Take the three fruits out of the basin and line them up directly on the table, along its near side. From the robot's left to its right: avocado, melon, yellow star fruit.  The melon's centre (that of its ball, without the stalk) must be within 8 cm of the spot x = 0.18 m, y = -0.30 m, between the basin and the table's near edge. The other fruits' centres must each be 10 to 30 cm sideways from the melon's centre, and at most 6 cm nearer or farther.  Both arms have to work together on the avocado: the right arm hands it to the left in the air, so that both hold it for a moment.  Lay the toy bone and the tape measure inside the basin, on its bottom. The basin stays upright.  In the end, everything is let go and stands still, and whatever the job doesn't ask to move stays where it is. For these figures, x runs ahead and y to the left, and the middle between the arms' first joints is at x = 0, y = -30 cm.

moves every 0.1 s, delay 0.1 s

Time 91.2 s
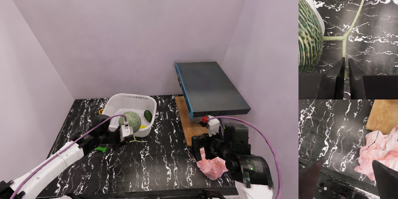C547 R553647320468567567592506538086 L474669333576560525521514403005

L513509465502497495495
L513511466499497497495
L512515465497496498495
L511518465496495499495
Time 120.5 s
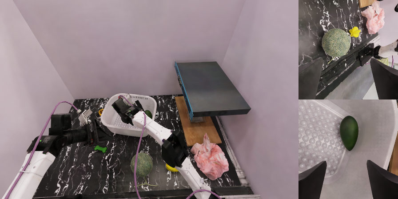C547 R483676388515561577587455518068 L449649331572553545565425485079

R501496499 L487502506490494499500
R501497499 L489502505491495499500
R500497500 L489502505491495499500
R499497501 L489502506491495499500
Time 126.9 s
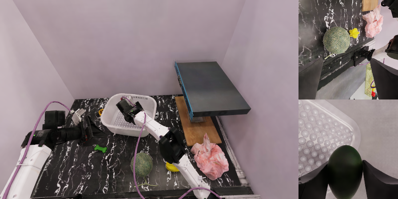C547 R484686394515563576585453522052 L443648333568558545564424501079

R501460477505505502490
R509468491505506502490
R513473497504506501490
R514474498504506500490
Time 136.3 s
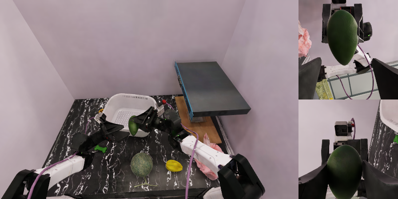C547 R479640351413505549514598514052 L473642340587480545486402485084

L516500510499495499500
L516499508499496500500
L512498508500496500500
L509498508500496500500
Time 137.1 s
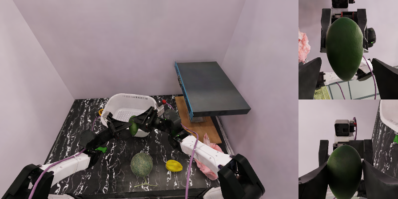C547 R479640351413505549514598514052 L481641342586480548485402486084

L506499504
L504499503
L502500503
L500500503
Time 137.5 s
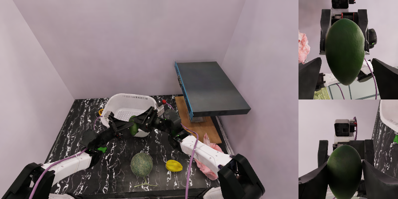C547 R479640351413505549514598514052 L483641343585480548486402486084

L500499503
L500499503
L500499502
hold
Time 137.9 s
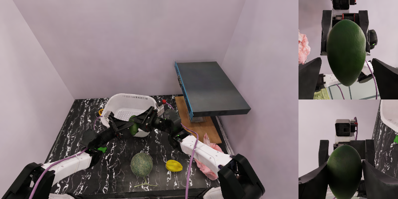C547 R479640351413505549514598514052 L483641343585480549486402486084

L500500501500499500460
L500500501500499500460
L500500500500500500460
L500501500500500500460
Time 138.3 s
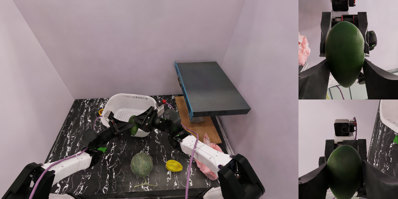C547 R479640352413505549514598514052 L483641344584480550486402485050

L500501499500500500460
L500501500500500500460
L500501500500500500460
hold
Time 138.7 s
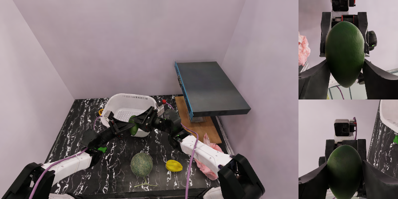C547 R479640352413505549514598514052 L483641344584480550486402485049

hold
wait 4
R500499500501500500525
R500499500501500500525
R500500500501500500523
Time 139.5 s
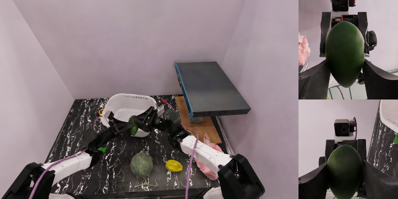C547 R479640352413505549514598514074 L483641344584481550486402486049

hold
L499497498
L499497498
L499497498
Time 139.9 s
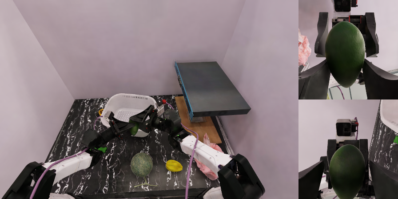C547 R479640352413505549514598514076 L483642344584481550486402486049

R513499501 L490500497
R527497503 L480502496
R537496501500500497500 L475507492499500506490
R542496496501500495500 L471511489499500511490
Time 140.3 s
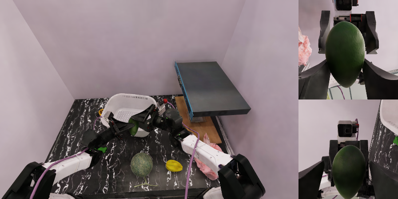C547 R482639353413504550513598515076 L481643344584482551487402486049

R537502484503497487500 L475514484499501518490
R531510476504496480500 L480524481497502524490
R529518473503495474500 L482538483493502528490
R528518472504496471500 L482545485490502531490
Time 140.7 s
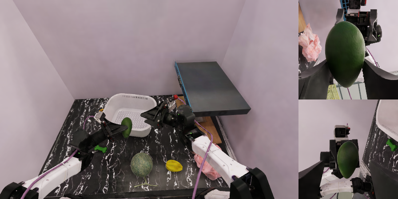C547 R494634352414507551521596521076 L473643340585491552501402483049

R530515473505496470500 L481544486490502531490
R531517472505496469500 L480540485491501531490
R533520472504496469500 L479538483492502530490
R534523471503496468500 L478538482492501530490
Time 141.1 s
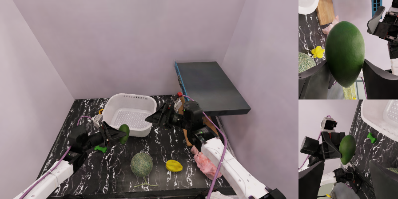C547 R501632346417522550541586531076 L469652337583518552528405489049

R535524471503497468500 L476537483492500531490
R536522471503498468500 L475536483493499531490
R537521471504499468500 L474534482493499531490
R539520471504499468500 L475533480494500530490
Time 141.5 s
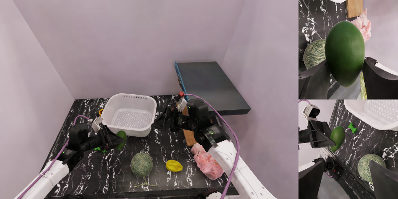C547 R509633339423540550562567540076 L462663333572547551557418495049

R539520471505499468500 L476531479494500530490
R539519471504498468500 L476530479494500530490
R530519477502499476500 L475527481495500529490
R521517482499499483500 L474526482495499529490
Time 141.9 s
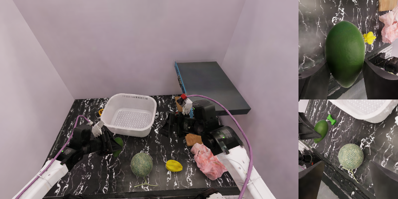C547 R518634334434551555575549545076 L458671329559565548575434498049

R513517487497499489500 L473526483495499529490
R508514490496499492500 L473526484495498530490
R506511492497499494500 L473526485495498530490
R504509492497499495500 L472526485495497530490
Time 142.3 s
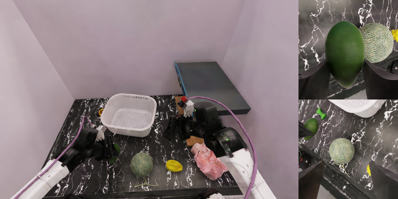C547 R521636332438557555579542545076 L451679323537581545591459499049

R503507494497499497500 L471526485495497530490
R502505495 L471525485495496530490
R501502498 L473530488495496527490
L475535489495496524490
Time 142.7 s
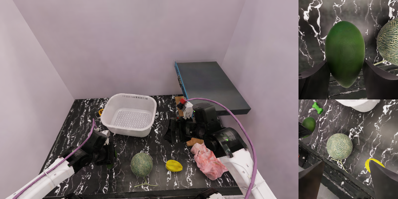C547 R522638330440560553580540545076 L447686319515590542599485498049

L479539492496495516490
L483541492497495511490
L489535495498495505490
L495527500500495502490
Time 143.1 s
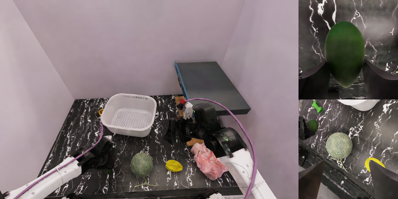C547 R522638330440560552580540545076 L442697317502592539600499498049

L498520501500495501490
L498518501500496500490
L497516499499496501490
L496517497499496501490
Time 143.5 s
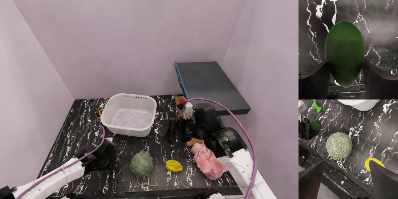C547 R522638330440560552580540545076 L442701318502591540600498499049

L496515496498496501490
L496515496498496501490
L496515496498496501490
L496513496498496501490
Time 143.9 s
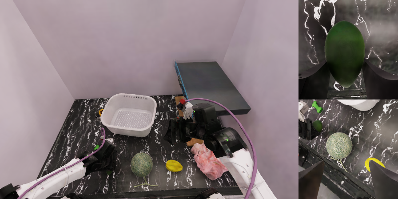C547 R522638330440560552580540545076 L443704318502591541600498499049

L495512495498496501490
L495510495498496501490
L495509495497496502490
L494508494497496502490
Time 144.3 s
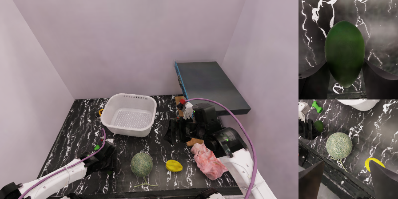C547 R522638330440560552580540545076 L443705319503591542600497499049

L494508494497496502490
L494507494498496502490
L494506494498496501522
L495506494498497501522
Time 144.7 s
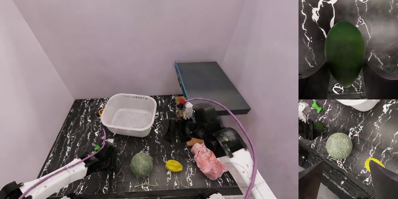C547 R522638330440560553580540545076 L442706318502591541600498501049

L496504496498498501521
L498502497
L498501498
L498501498
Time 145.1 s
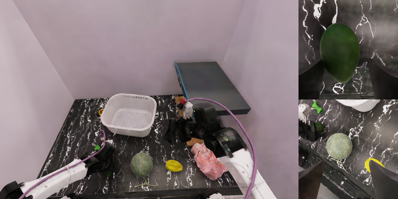C547 R522638330440560553580540545076 L442707318501591540600498502069

L498501498
L499501498
L499501498
L499501498
hold
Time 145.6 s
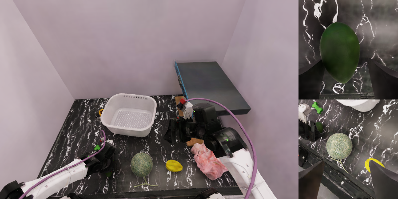C547 R522638330440560553580540545076 L442707317500592540600499503070

hold
hold
hold
L500478500
L500457500
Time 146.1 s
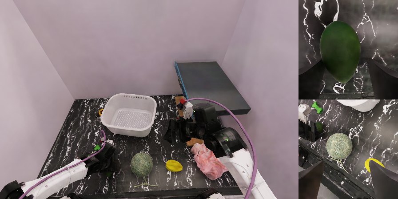C547 R522638330440560553580540545076 L441707317500592539600499503070

L498448505501495500500
L498447513504491498500
L491467515503484499500
L484484515501478501500
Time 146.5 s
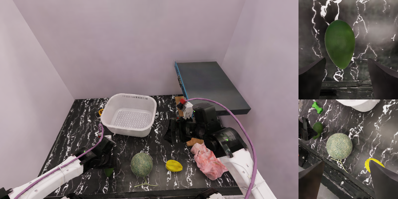C547 R522638330440560553580540545076 L442695319499592540600499505070

L482491520501473501500
L485492525503471501500
L487490528505471500500
L487489529506471499500
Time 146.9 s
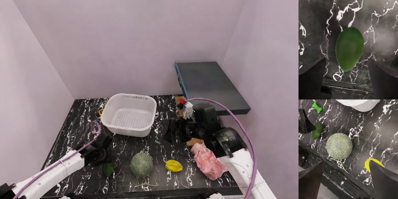C547 R522638330440560553580540545076 L437694322488592537596502527070

L486489529506470499495
L486490530506470499495
L486490529506470500495
L485491529506470500500
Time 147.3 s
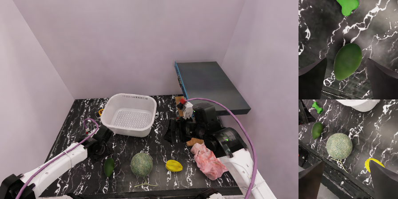C547 R522638330440560553580540545076 L433693329478591535586501551065

L484490528506470500500
L484490528506470501500
L488491521505478501500
L488491519505479501500
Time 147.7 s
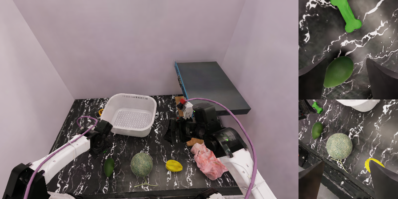C547 R522638330440560553580540545076 L430693336469590530570500572065

L488492516505481501500
L487491518504480501500
L489492515504485501500
L490492513504487501500
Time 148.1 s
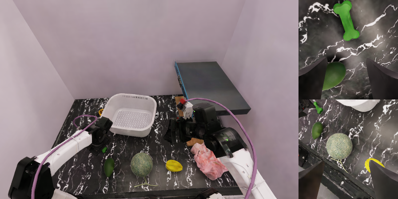C547 R522638330440560553580540545076 L428693340464590526557499582065

L490492511503488501500
L490491513503487501500
L490492515503487501500
L489493513503486502500
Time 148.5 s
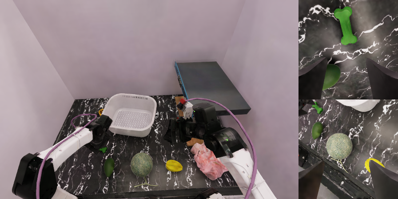C547 R522638330440560553580540545076 L427692342462589523549498587065

L490493510503489502500
L492492508503492502500
L493492506502495502500
L494492505502496501500
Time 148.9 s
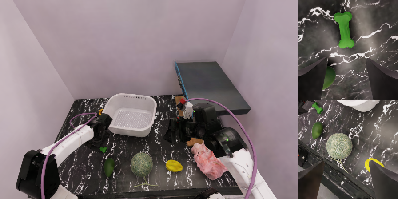C547 R522638330440560553580540545076 L426692344459589521542498591065

L494492506502497501500
L494493505502497501500
L495494505502497501500
L496496503
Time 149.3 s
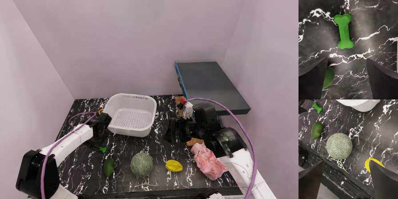C547 R522638330440560553580540545076 L424691345459588521540497592065

L498499501
hold
hold
hold
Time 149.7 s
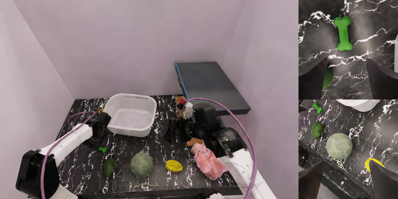C547 R522638330440560553579540545076 L424691345458588521539496592065

hold
L497515500
L493529500499499500500
L492535499
L490543500
L490544505
L494533507
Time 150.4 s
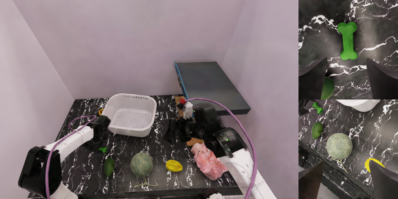C547 R522638330440560553579540545076 L421700345456588518536499593065

L495527507502503499500
L498521507502504499500
L499518505502504499500
L498518502500503500500
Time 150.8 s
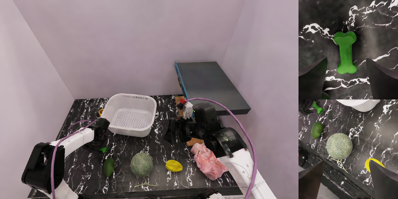C547 R522638330440560553579540545076 L418707347457588519535497594065

L499515499499503500500
L499512499499503500500
L499509497499503500500
L499508496499503500500
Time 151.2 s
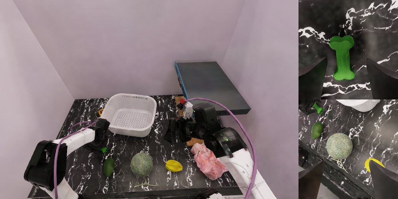C547 R522638330440560553579540545076 L418710348457588520535496594065

L499507495498503500500
L500507494498503500500
L500507494498503500500
L500506495498503500500
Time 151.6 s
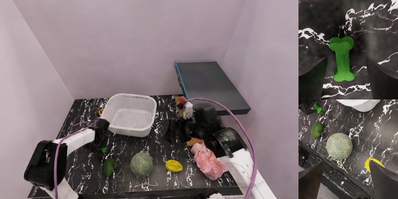C547 R522638330440560553579540545076 L418711347457588520536497593065

L501503498499502499460
L501501500500501499460
L501500500500501499460
L501501499500500499463
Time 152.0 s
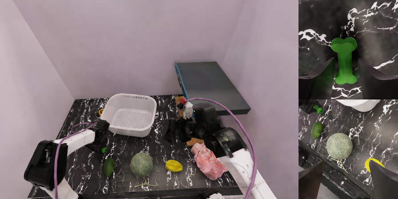C547 R522638330440560553579540545076 L418711347457588520538498593038

L501500499500500499463
L502499500500500499463
L502492500
L502485500
L503479499
L505472499
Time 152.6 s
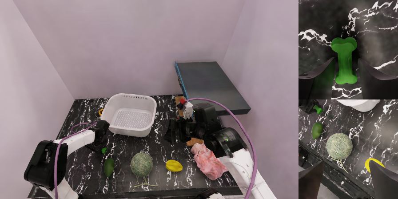C547 R522638330440560553579540545076 L418711346457588519538498592038

L510456499
L516442499504499499490
L521433497504499499490
L523431492
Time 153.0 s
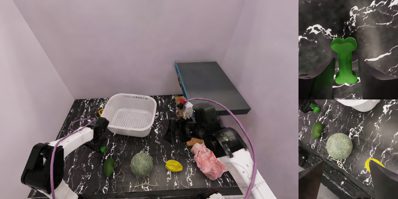C547 R522638330440560553579540545076 L419703346457588519539499592038

L515450489
L506469488
L500485489498497501490
L500489493
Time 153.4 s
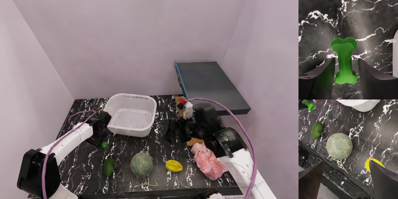C547 R522638330440560553579540545076 L424690345458589520539497592038

L502489498
L502488500503499500490
L503489502503499500490
L502491502
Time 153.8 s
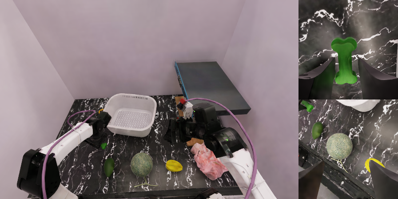C547 R522638330440560553579540545076 L424689344458589518538499593038

L501493502
L500496501
hold
hold
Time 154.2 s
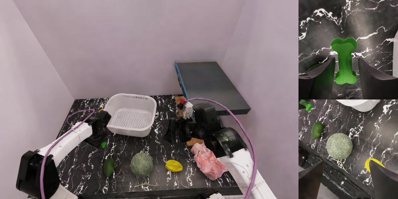C547 R522638330440560553579540545076 L425687344458589520537497593038

hold
hold
hold
hold
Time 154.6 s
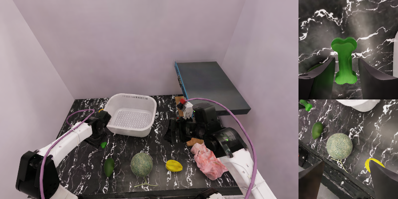C547 R522638330440560553579540545076 L424687344457588520537497593038

hold
hold
L509483509503504499490
L517465519506507497490
L526450529509509496490
